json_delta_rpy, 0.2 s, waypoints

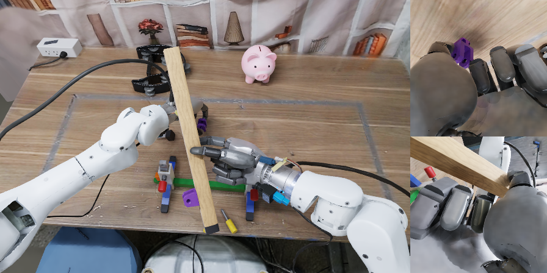R 395 30 284, -11 98 18, -62 -21 75, 27, tips -37 -147 233, -36 -183 234, -9 -140 134, 11 -142 126, 27 -153 114. L 612 23 52, -2 -25 -97, 100 -10 0, 26, tips -39 151 227, -39 186 228, -13 148 138, 9 151 137, 24 157 119. Camera 111 -3 786, 53 2 -85, 3 -100 0

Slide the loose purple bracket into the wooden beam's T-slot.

{"right": {"position": {"x": 0.3, "y": -0.2, "z": 0.0}, "rotation": {"roll": 0.1, "pitch": 0.1, "yaw": -0.1}, "grip": 0.00, "thumb": {"thumb_x": -0.1, "thumb_y": 0.2, "thumb_z": 0.1}, "index": {"index_x": 0.0, "index_y": -0.1, "index_z": 0.0}, "little": {"little_x": 0.0, "little_y": -0.1, "little_z": -0.1}}, "left": {"position": {"x": 0.0, "y": -1.3, "z": 11.0}, "rotation": {"roll": -0.3, "pitch": -0.2, "yaw": 0.1}, "grip": 0.00}}
